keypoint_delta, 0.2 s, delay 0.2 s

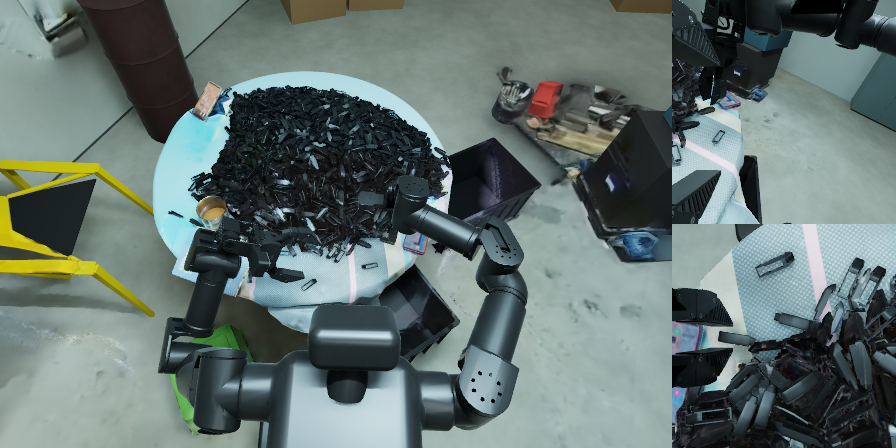R 205 1120 664, 0 100 0, 13 0 99, 26. L -34 951 482, 87 49 6, -41 78 -47, 108. Camera 1174, 2 85 53, 100 -2 0

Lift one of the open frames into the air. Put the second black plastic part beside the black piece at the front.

R500500500499500496500500505 L562532489404547540492579409
